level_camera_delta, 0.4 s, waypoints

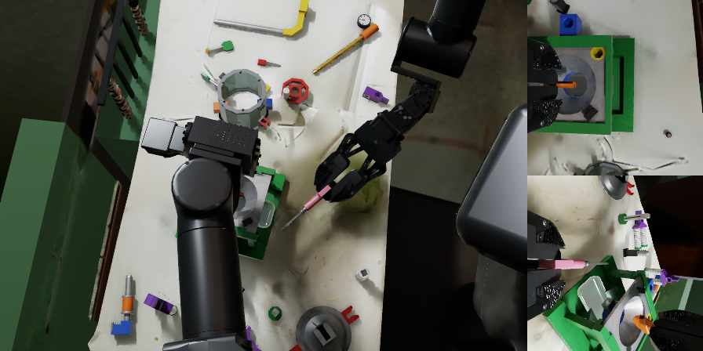R 121 1034 290, -66 52 -54, -66 -6 75, 10. L -56 957 270, 0 100 0, 26 0 97, 3. Camera 1105, 0 96 30, 100 0 0

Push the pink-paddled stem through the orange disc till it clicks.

R504499467495549503490 L500500500500500500497
